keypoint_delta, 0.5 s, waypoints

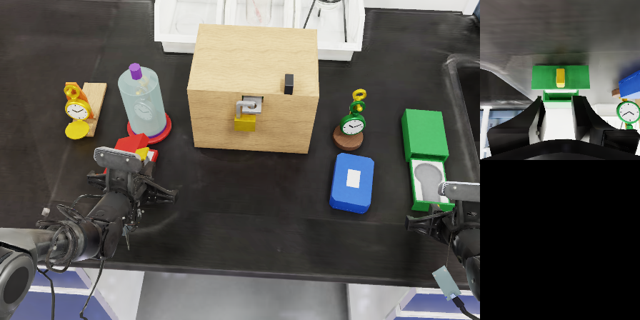R 370 754 404, 9 61 79, -99 0 12, 25. L -179 757 503, 22 43 87, -97 0 25, 0. Camera 816, 0 82 57, 100 0 0

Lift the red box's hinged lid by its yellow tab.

R500500500496500501504500500 L444457514504496501504496500
